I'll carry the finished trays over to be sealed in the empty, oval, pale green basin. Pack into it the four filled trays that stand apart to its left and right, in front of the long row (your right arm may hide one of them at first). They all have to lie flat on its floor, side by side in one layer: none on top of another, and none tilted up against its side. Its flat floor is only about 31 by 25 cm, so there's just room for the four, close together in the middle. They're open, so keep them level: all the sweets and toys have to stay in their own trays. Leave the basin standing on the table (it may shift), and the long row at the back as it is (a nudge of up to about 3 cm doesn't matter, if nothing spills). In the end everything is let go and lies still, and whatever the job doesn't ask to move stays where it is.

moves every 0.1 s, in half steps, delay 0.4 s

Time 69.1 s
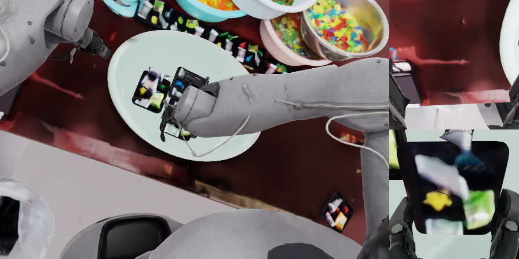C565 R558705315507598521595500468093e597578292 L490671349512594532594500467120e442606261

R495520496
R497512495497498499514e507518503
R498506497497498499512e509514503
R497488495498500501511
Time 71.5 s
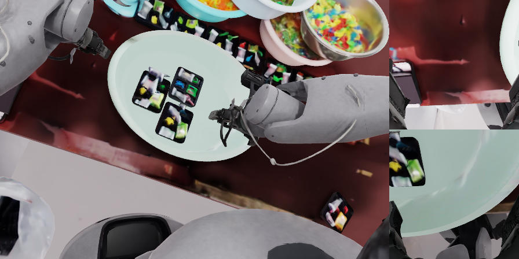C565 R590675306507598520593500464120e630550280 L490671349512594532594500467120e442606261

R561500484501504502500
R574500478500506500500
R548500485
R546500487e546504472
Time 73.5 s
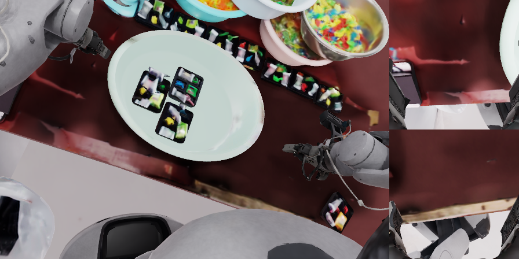C565 R645680286509598517588501452120e661546253 L490671349512594532594500467120e442606261

R552518470501508502500
R565524460499510498500
R543516474499506498500
R545518473497506499500
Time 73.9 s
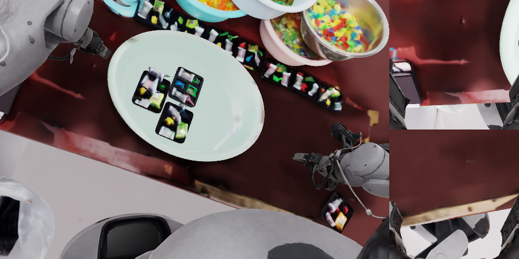C565 R653683281509598517586501448120e662546251 L490671349512594532594500467120e442606261

R552522466498508501500
R564526456497510499500
R543518467497508499500
R546518468497506499500
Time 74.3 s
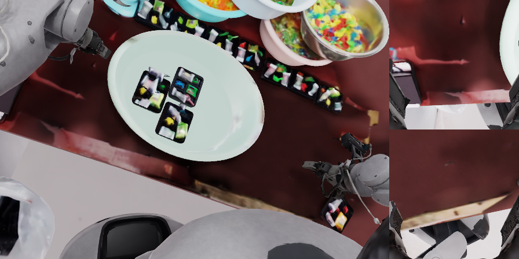C565 R663687276510598516583501444120e664547250 L490671349512594532594500467120e442606261

R552522463500508500500
R565528453496510498500
R542520465497506499500
R543518467497506499500
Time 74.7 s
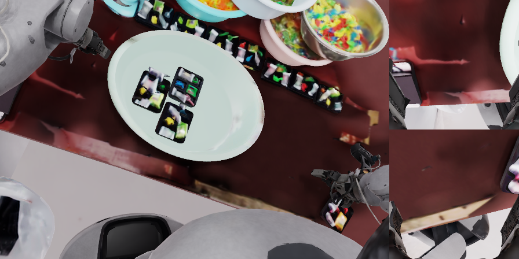C565 R672690270510598516580502439120e666550249 L490671349512594532594500467120e442606261

R551522464497508499500e510522508
R557524460497508499500e513526508
R544520464497506499500
R537516469
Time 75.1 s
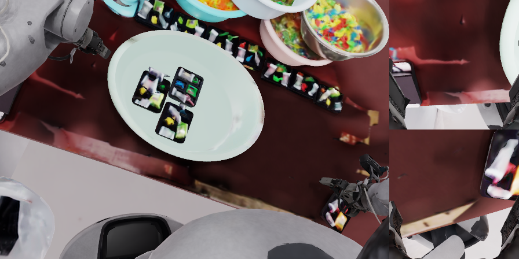C565 R682694264511598515576501435120e669553249 L490671349512594532594500467120e442606261

R528514477497504499500
R526512478
R520510482
R517508482498502501500
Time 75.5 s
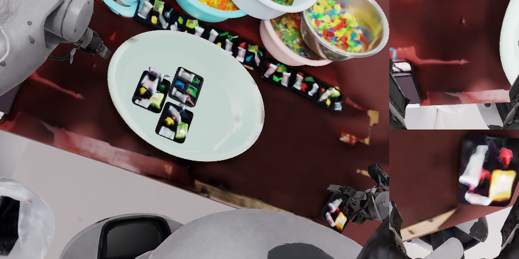C565 R691698259512598514573501432120e671557249 L490671349512594532594500467120e442606261

R513506484
R513506487
R511506488497502499500
R513506487
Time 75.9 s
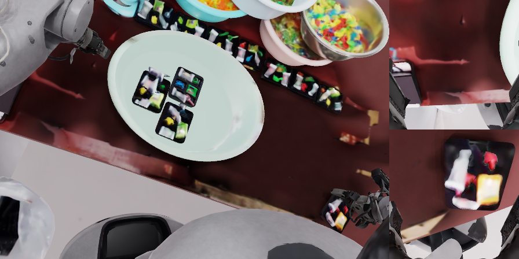C565 R695699256512598513571501430120e672559249 L490671349512594532594500467120e442606261

R511506488
R506504491
R501502494
R501502494
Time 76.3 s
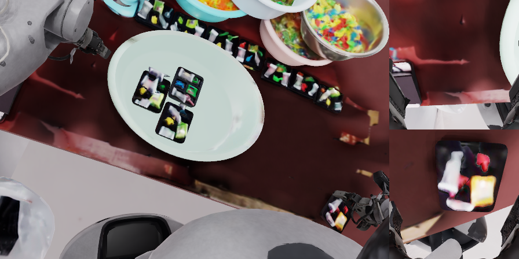C565 R697700254512598513571500429120e673560248 L490671349512594532594500467120e442606261

R501502494
hold
hold
hold
hold
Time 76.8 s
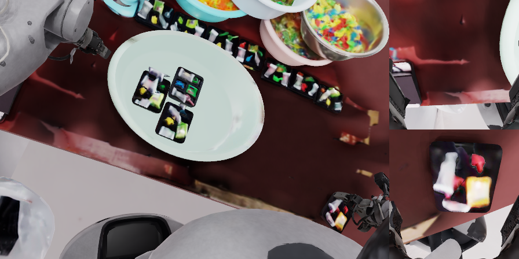C565 R698700254512599512571500429120e673561248 L490671349512594532594500467120e442606261

R503512493500502500500
R507524488500504500500
R507536486500504500496
R507542486500504500500
R503542491500504500495
R501540497
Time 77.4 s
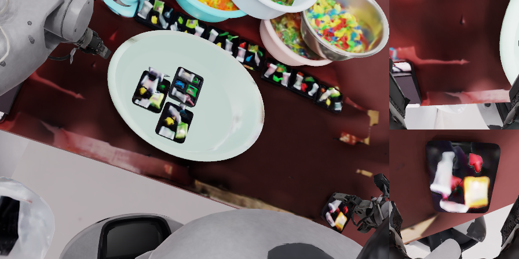C565 R699703252512599512570500428120e675564247 L490671349512594532594500467120e442606261

R498534501
R500530500
R500518500500500500488
R500506500500500500488
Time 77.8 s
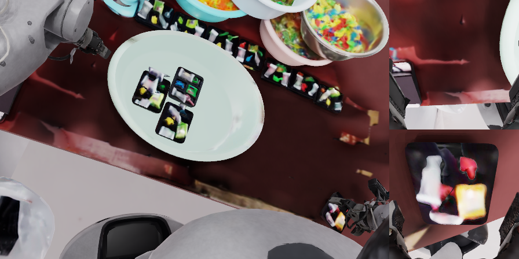C565 R700710250512599511568500427115e678569245 L490671349512594532594500467120e442606261

R501500502502500499492
hold
hold
hold
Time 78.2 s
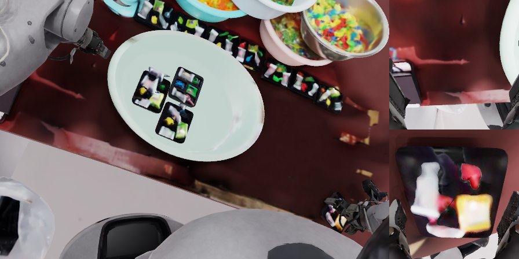C565 R699714250512599511568500427104e679573243 L490671349512594532594500467120e442606261

hold
R499500498500500500476
R500500500500500500476
R500500500500500500484
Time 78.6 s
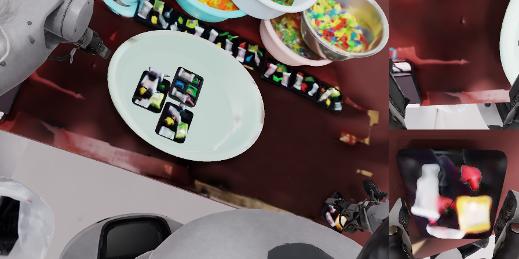C565 R700714251513598512568500427103e679573243 L490671349512594532594500467120e442606261

R498500501500500500486
R498500501500500500486
R500500500500500500486
hold
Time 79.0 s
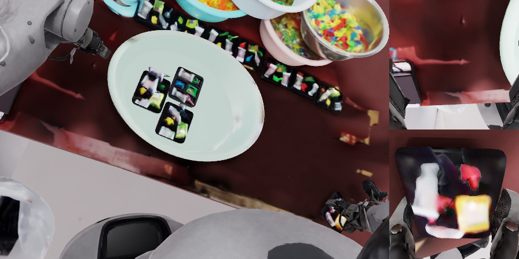C565 R700714250513598512568500427094e679573243 L490671349512594532594500467120e442606261

hold
R500488500
R500476500
R499454506e476460533
R498440511e469446540
R473436525499492498490
R449440538499486498490
R436452552502484499490
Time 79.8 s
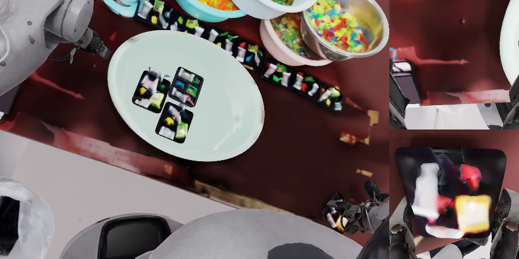C565 R698710250512599512568501426094e677569246 L490671349512594532594500467120e442606261

R441464553502486499490
R442470547500488500490
R467480534503492501490
R464480533503492501490e476480518
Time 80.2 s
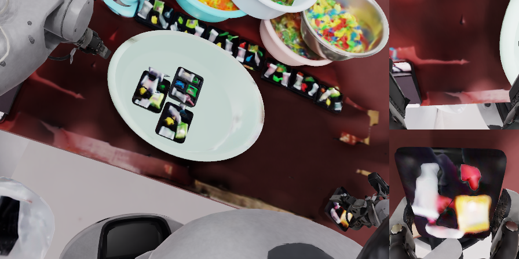C565 R690699256512599512573499432094e671559252 L490671349512594532594500467120e442606261

R455476537502490499490e470476520
R443472544500486500490
R467482526500492500490
R466480532502492499490
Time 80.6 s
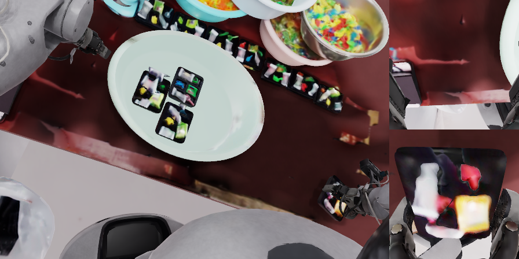C565 R680694264511599513578500437094e665553255 L490671349512594532594500467120e442606261

R455476537502492499490
R441470548503488501490
R465480530501492502490
R466480532501492502490
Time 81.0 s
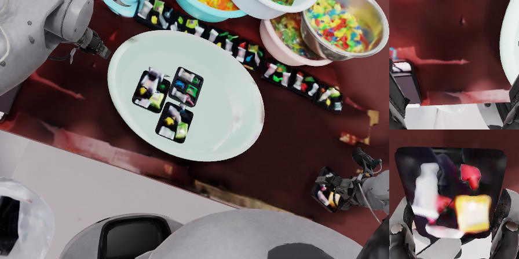C565 R673691268510599513581499442094e661549257 L490671349512594532594500467120e442606261

R456476538502490499490
R442470550502488499490
R463480531503492501490
R464480533503490501490
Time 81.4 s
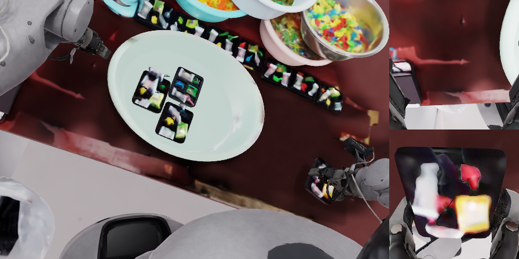C565 R664687274509599513585500447094e657545258 L490671349512594532594500467120e442606261

R455478537502490499490e471484510
R441472548503486501490e466480510
R464484529500490500490
R464488526500492500490
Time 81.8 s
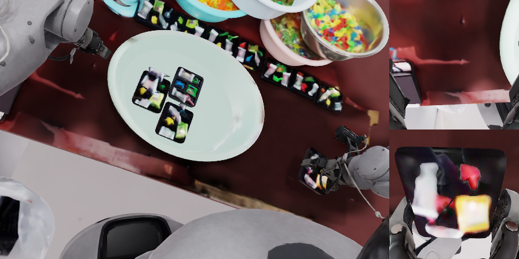C565 R656683280508599514588499453094e653542258 L490671349512594532594500467120e442606261

R454484535500490500490
R440482547500486500490
R465488530502492499490
R464492529
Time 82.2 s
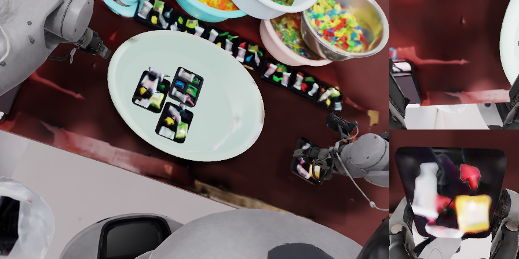C565 R647679287507599515591500459094e649540260 L490671349512594532594500467120e442606261

R454492535
R438488548500496500490
R462494530
R462496530
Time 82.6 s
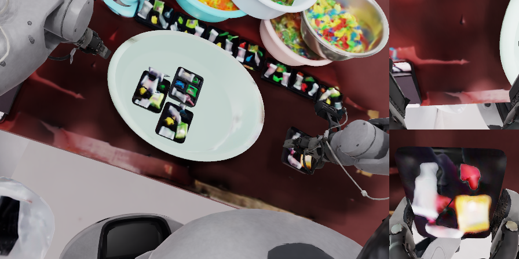C565 R638677293506599516593500463093e645539262 L490671349512594532594500467120e442606261

R454498535500498500490
R438496548
R464498529
R461500528
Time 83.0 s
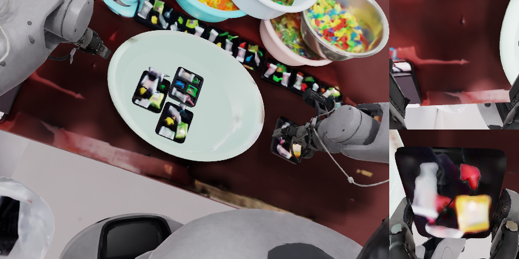C565 R629675300506599515593500464093e642540265 L490671349512594532594500467120e442606261

R454502532499498498490
R447500540
R460500531e487514520
R468502524e494514516
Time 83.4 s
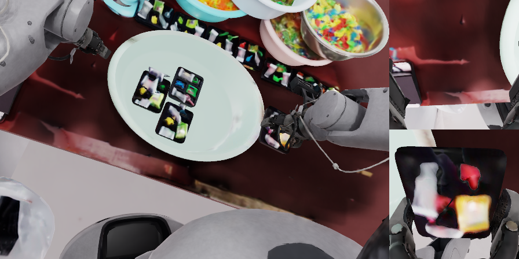C565 R620675307506599516594500465093e638541270 L490671349512594532594500467120e442606261

R472502519501498502490
R478502517
R483500514
R486500512
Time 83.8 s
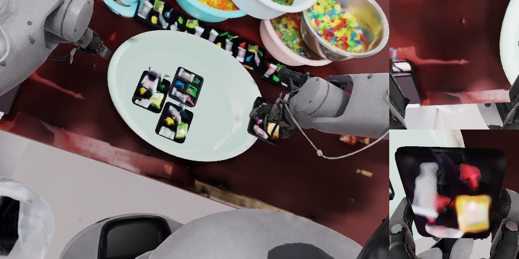C565 R611675313506599516594500467093e634543273 L490671349512594532594500467120e442606261

R488500510
R488500510
R487500509
R488500510
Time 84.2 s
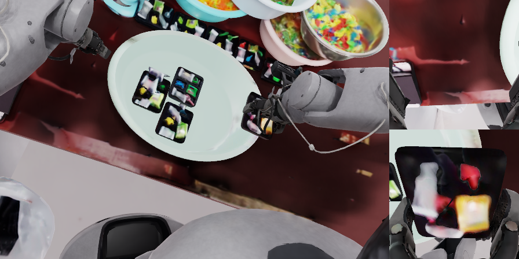C565 R607675315505598517595500468093e632545275 L490671349512594532594500467120e442606261

R493502507
R498502504
hold
hold
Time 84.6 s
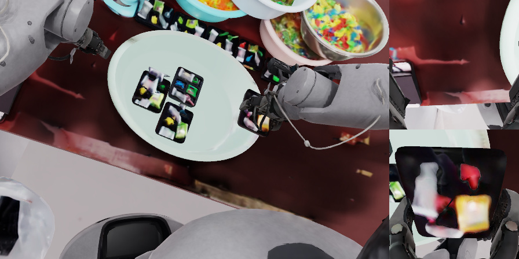C565 R605675317505598517595500468093e631545276 L490671349512594532594500467120e442606261

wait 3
R486508504
R472516509
R455528515
R445538522500498500490
R452534517
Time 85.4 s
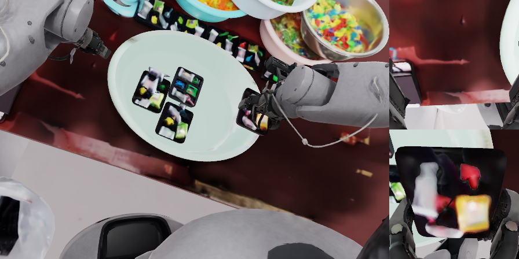C565 R603676318505598516595500468093e629547278 L490671349512594532594500467120e442606261

R461544514
R467558512
R468564509e481562534
R478568503e491566530
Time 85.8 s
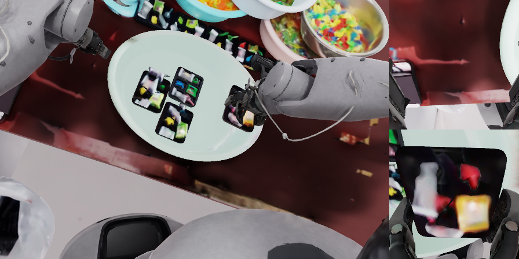C565 R594681321505598517595501468093e624553283 L490671349512594532594500467120e442606261

R488574500
R496566498
R497558499
R498556501
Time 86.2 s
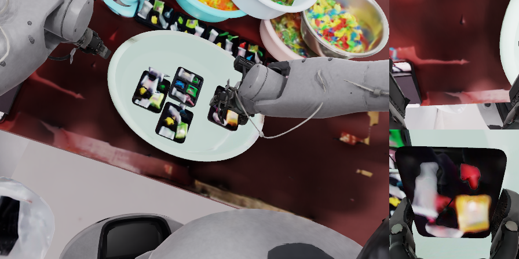C565 R589692324505598517595500468093e619563289 L490671349512594532594500467120e442606261

R499550498
R499542498e503542508
R495530503e503534505
R492526503
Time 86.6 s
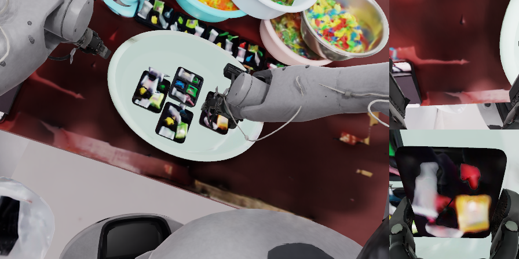C565 R588705324505598517595501468093e618573292 L490671349512594532594500467120e442606261

R492516503
R494512502
R498504501500498500514
R504502499500498500505
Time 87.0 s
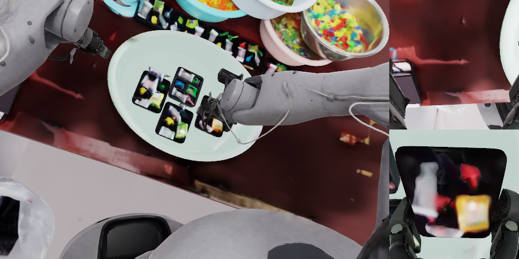C565 R587711324505599516595500468093e617579294 L490671349512594532594500467120e442606261

R504484499
R503468501
R502442506502500499506
R500428507502500499506
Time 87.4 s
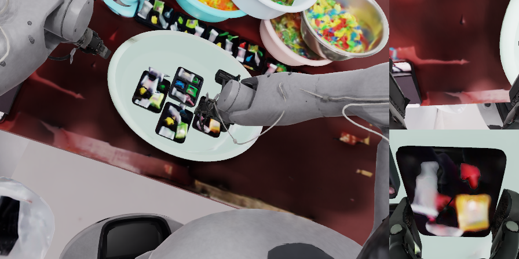C565 R586713324505599516595500469101e616580294 L490671349512594532594500467120e442606261

R507404510501500502510e543432479
R519388514501500502507e559424469
R525378520504502502509
R526378519504502502506
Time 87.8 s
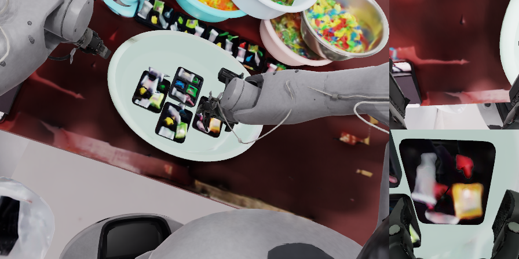C565 R587704323506599516595499469103e619573292 L490671349512594532594500467120e442606261

R528382517504500502508
R529386519504500499506
R522414515504500499505
R513438513
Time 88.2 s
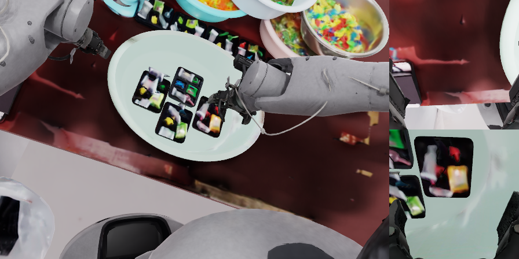C565 R591683324506599514595499469114e627560286 L490671349512594532594500467120e442606261

R510470505
R505486504
R503496501
R501496502
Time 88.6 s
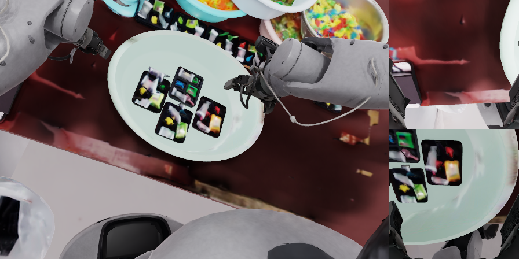C565 R595667326505599516595500469120e632549279 L490671349512594532594500467120e442606261

R502496503
R502496503
R501496502
hold
